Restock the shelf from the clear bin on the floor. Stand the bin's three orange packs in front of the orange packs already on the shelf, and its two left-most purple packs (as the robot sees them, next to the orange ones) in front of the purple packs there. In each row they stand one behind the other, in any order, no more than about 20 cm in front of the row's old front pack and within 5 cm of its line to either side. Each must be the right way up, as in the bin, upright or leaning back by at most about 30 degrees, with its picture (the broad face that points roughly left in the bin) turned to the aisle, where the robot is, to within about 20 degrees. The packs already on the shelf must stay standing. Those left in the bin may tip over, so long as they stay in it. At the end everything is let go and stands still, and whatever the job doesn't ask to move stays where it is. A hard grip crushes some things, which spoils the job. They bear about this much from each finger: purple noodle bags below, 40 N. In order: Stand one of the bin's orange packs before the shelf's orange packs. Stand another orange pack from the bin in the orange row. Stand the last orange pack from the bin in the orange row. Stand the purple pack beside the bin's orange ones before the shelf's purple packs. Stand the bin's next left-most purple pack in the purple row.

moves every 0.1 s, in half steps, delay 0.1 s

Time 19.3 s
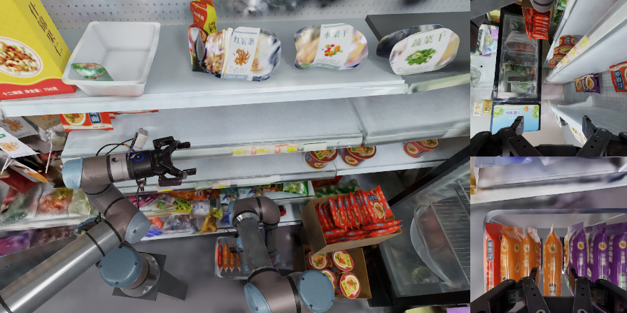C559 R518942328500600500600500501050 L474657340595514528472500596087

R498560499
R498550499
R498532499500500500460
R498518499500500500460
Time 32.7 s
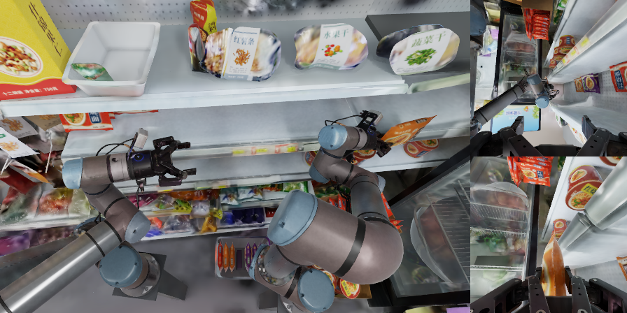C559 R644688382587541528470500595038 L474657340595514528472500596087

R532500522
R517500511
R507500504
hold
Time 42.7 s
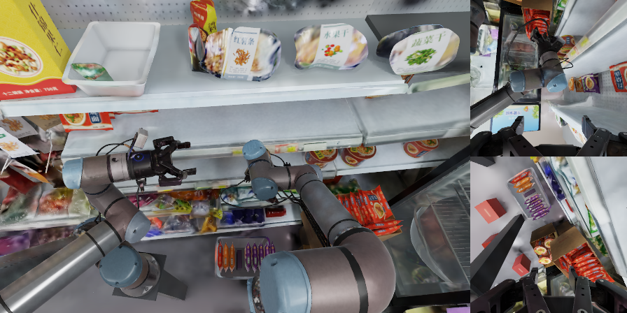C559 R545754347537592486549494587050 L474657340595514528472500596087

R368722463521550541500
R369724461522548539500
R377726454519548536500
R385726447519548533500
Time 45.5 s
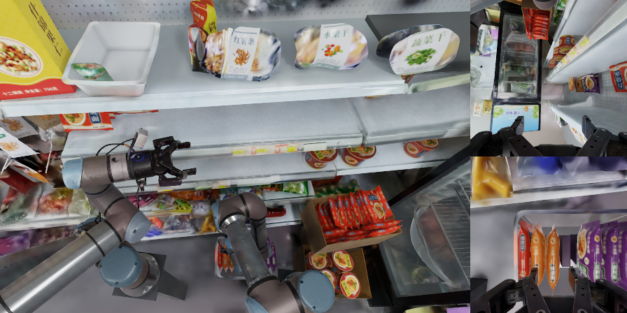C559 R504928325500600500600500501050 L474657340595514528472500596087

R504506500
R503504499
hold
hold
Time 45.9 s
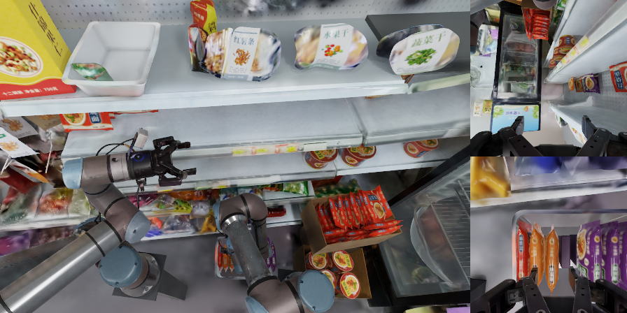C559 R504929325500600500600500501050 L474657340595514528472500596087

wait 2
R500506500
R501514503
R505536507
R508558511
R510582515500502500500
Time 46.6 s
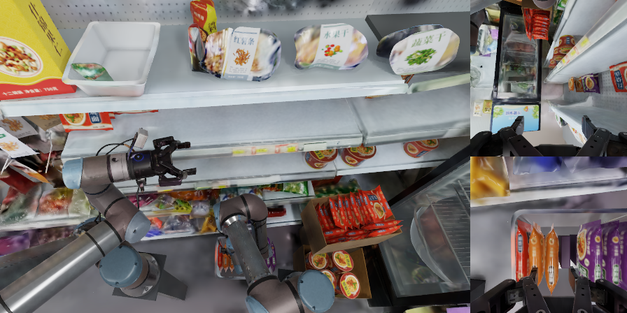C559 R505931325500600500600500501050 L474657340595514528472500596087

R514598517
R511598513
R510590507
R509578505501500503500
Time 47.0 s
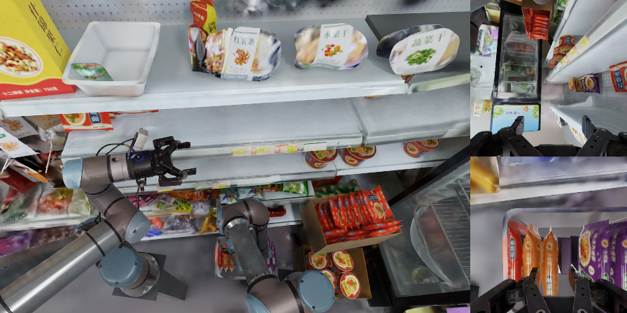C559 R506943327500600500600500501050 L474657340595514528472500596087

R508566502
R509558500500500509500
R509552500501500512500
R509548500500500516500
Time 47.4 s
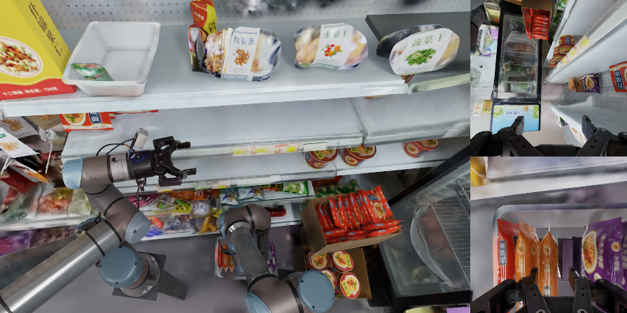C559 R507951327498600500600502501051 L474657340595514528472500596087

R506548501499500518500
R506542501499500518500
R504538502499500518500
R504526502500500513460
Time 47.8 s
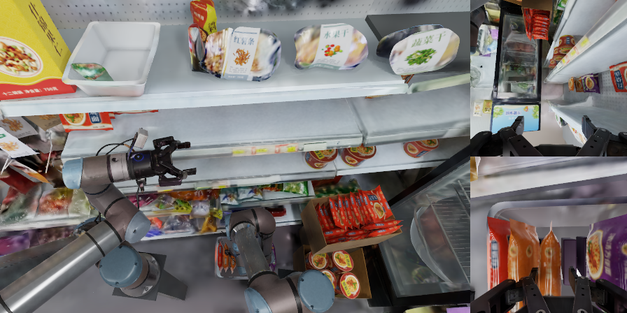C559 R508956327491600500600509501051 L474657340595514528472500596087

R502514501500500509460
R502506501502500505460
R499500502
R497488501501500498460
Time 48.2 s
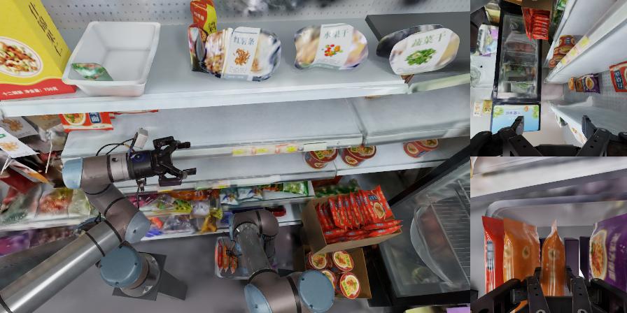C559 R508958327488599500599512501039 L474657340595514528472500596087

R495480502500500496461
R488452501500500487461
R481428506502500480461
R480388498501500478490
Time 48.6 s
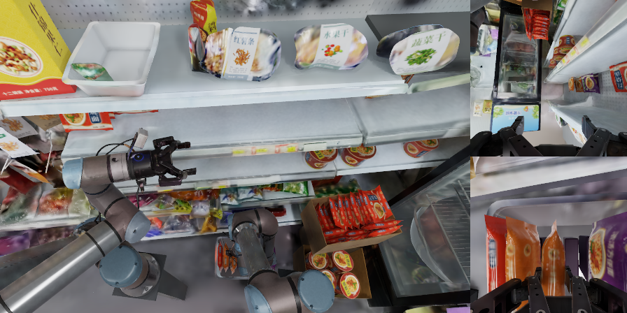C559 R508955326491600499600509500038 L474657340595514528472500596087

R481356490501500478490
R487332477501500485490
R493318467501500489490
R496328466
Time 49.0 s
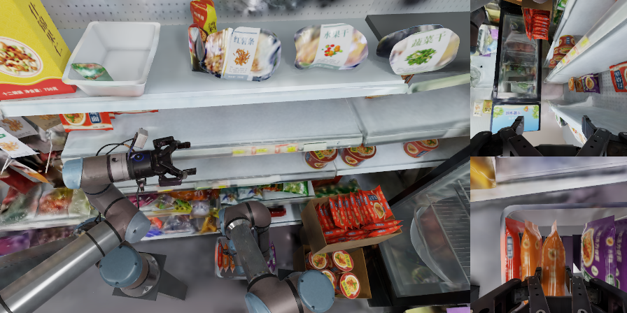C559 R506938324499600499600501500038 L474657340595514528472500596087

R499344468
R500378475
R499408481
R499440488
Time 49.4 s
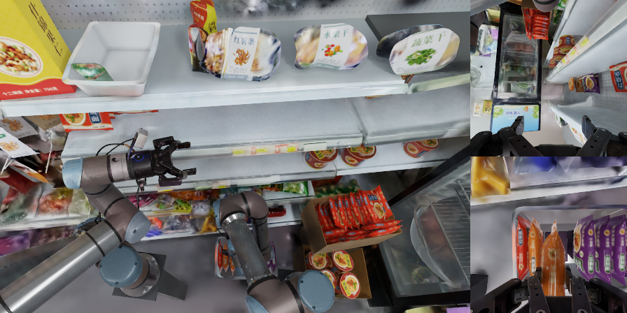C559 R506921320500600499600500500038 L474657340595514528472500596087

R498464495
R498480499
R499488502
R498494504
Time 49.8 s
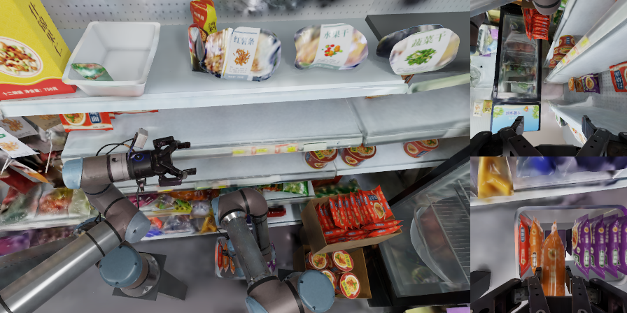C559 R506917319500600500600500500038 L474657340595514528472500596087

R498496504
R498498504
hold
hold
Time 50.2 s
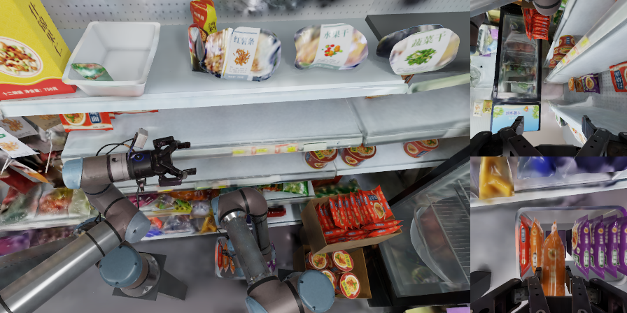C559 R506916319500600500600500500038 L474657340595514528472500596087

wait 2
R498492499
R497482501
R495450497
R491422495500496500490
R485380485500486500490
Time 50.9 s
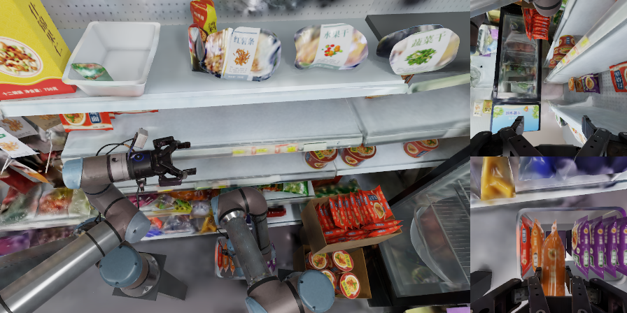C559 R505913320500600500600500500038 L474657340595514528472500596087

R483346477500476500490
R482312470500464500490
R482286465500456500490
R493270480502450501490
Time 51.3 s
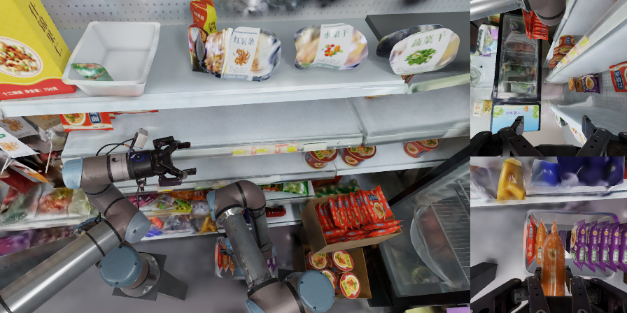C559 R503894317500600500599500511038 L474657340595514528472500596087

R501260494502446501490
R516260517504442502490
R526260537503440504490
R538264557504440505490
